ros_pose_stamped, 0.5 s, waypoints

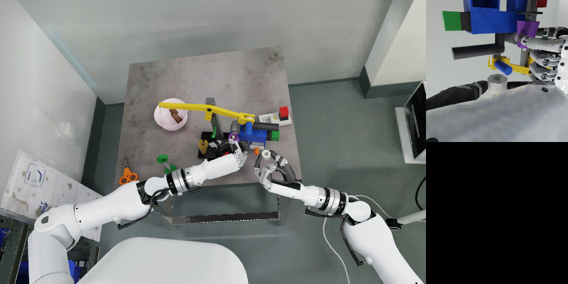R 463 -123 173, 88 47 4, -47 88 3, 21, tips -38 129 188, -45 169 207, -50 121 152, -70 125 143, -91 130 136. L 517 -30 131, 91 -30 -28, -29 -95 7, 32, tips 21 95 202, 22 163 214, 33 118 159, 55 122 155, 77 127 151. Camera 123 -129 908, 44 18 -88, 9 -98 -15
right_pose: {position: {x: 0.4630, y: -0.1231, z: 0.1730}, orientation: {x: -0.155, y: 0.674, z: 0.185, w: 0.698}}
right_gripper: {position: 0.0209}
right_thumb: {thumb_x: -0.0385, thumb_y: 0.1287, thumb_z: 0.1881}
right_index: {index_x: -0.0450, index_y: 0.1692, index_z: 0.2074}
right_middle: {middle_x: -0.0500, middle_y: 0.1214, middle_z: 0.1519}
right_ring: {ring_x: -0.0703, ring_y: 0.1251, ring_z: 0.1433}
right_little: {little_x: -0.0910, little_y: 0.1304, little_z: 0.1358}
left_pose: {position: {x: 0.5169, y: -0.0302, z: 0.1309}, orientation: {x: 0.794, y: -0.098, z: 0.588, w: 0.114}}
left_gripper: {position: 0.0324}
left_thumb: {thumb_x: 0.0214, thumb_y: 0.0946, thumb_z: 0.2019}
left_index: {index_x: 0.0221, index_y: 0.1627, index_z: 0.2138}
left_middle: {middle_x: 0.0330, middle_y: 0.1181, middle_z: 0.1592}
left_ring: {ring_x: 0.0548, ring_y: 0.1217, ring_z: 0.1546}
left_little: {little_x: 0.0767, little_y: 0.1268, little_z: 0.1510}

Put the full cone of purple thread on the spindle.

right_pose: {position: {x: 0.4629, y: -0.1233, z: 0.1730}, orientation: {x: -0.154, y: 0.674, z: 0.186, w: 0.698}}
right_gripper: {position: 0.0000}
right_thumb: {thumb_x: -0.0386, thumb_y: 0.1281, thumb_z: 0.1884}
right_index: {index_x: -0.0451, index_y: 0.1690, index_z: 0.2074}
left_pose: {position: {x: 0.5169, y: -0.0326, z: 0.1215}, orientation: {x: 0.792, y: -0.097, z: 0.591, w: 0.118}}
left_gripper: {position: 0.0000}
left_index: {index_x: 0.0222, index_y: 0.1627, index_z: 0.2138}
